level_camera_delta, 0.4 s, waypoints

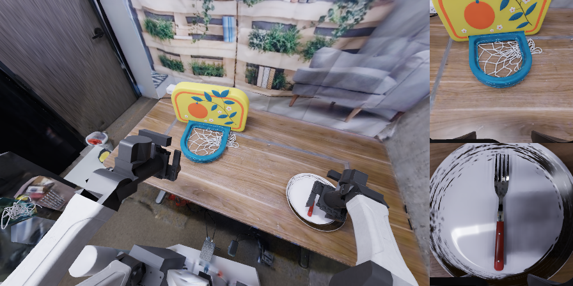R 422 684 147, 13 97 21, 84 0 -54, 74. L -165 510 263, 28 65 71, 94 -2 -35, 74. Camera 750, 0 81 59, 100 0 0

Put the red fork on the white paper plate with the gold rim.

R500456501508499495500 L500500500500500500500
